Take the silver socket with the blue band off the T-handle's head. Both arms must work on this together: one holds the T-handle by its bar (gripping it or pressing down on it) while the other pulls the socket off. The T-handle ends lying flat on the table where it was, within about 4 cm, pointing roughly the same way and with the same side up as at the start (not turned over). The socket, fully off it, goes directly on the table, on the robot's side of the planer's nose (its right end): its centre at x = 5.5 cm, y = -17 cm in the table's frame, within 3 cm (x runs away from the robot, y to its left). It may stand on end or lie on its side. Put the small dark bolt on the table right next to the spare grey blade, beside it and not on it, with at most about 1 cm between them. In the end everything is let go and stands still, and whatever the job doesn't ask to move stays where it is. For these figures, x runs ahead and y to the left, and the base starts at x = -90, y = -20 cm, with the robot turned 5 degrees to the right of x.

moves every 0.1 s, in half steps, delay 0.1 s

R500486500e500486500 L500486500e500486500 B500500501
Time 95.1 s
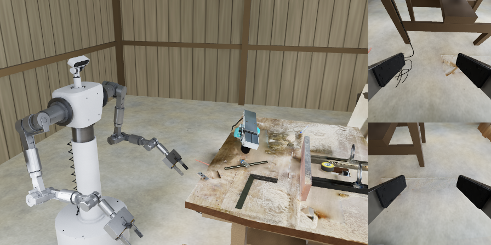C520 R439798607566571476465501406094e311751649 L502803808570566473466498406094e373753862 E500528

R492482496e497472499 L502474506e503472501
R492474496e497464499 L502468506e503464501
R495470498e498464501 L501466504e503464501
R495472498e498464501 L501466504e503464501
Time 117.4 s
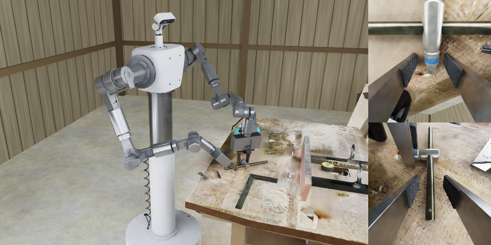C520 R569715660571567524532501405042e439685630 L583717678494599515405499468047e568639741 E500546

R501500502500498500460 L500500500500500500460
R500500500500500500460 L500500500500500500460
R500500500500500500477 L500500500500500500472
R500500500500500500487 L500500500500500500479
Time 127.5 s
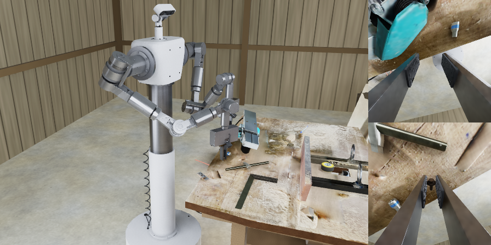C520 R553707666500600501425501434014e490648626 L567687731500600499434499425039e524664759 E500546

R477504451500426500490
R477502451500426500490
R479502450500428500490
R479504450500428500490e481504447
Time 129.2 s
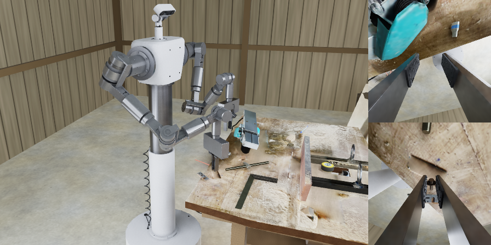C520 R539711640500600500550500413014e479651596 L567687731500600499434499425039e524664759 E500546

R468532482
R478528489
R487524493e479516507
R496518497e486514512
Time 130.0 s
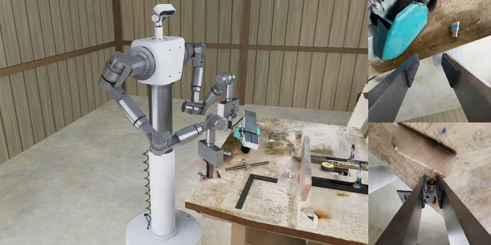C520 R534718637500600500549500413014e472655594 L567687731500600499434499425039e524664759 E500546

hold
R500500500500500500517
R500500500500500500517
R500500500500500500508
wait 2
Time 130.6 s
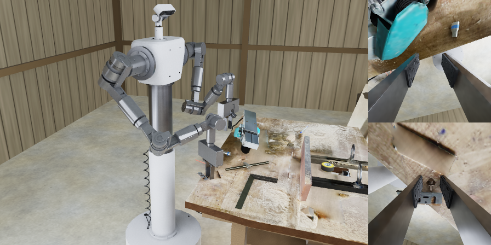C520 R534718637500600500549500413030e472655594 L567687731500600499434499425039e524664759 E500546

hold
R502490499
R503480501
R503472501
R503466501
R503446501
R504426503
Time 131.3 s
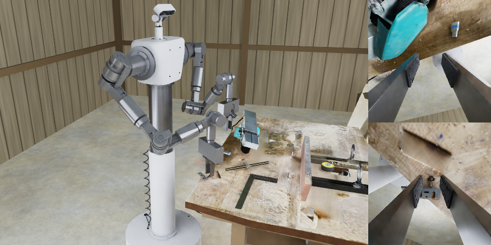C520 R534711637500600500549500413030e475653594 L567687731500600499434499425039e524664759 E500546

R505416502
R505414502
R503434501e525486514
R503454501e515494517
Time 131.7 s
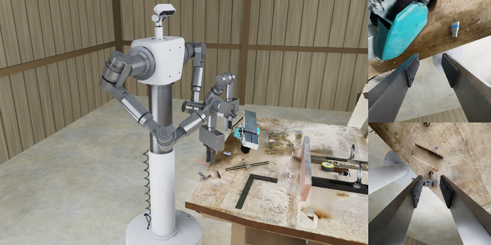C520 R535695638500600500549500413030e480649594 L567687731500600499434499425039e524664759 E500546

R501478502
R501494502
hold
hold
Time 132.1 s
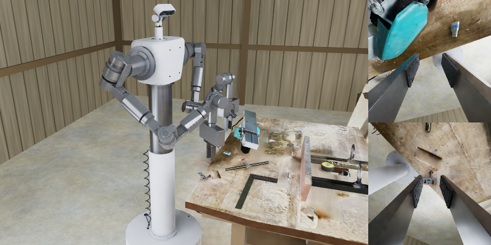C520 R534692638500600500549500413030e482648596 L567687731500600499434499425039e524664759 E500546

hold
hold
hold
hold
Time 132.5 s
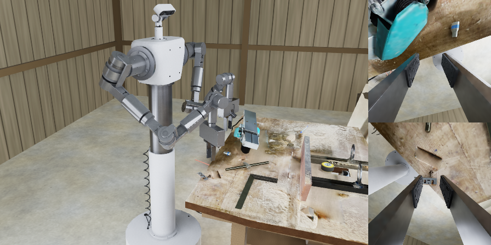C520 R534692638500600500549500413030e482648596 L567687731500600499434499425039e524664759 E500546

hold
hold
hold
hold
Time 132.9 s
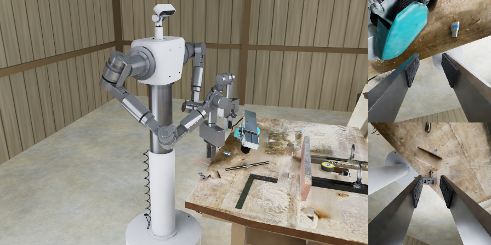C520 R534692638500600500549500413030e482648596 L567687731500600499434499425039e524664759 E500546

hold
hold
hold
hold
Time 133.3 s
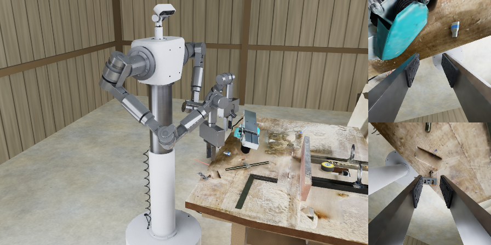C520 R534692638500600500549500413030e482648596 L567687731500600499434499425039e524664759 E500546

done
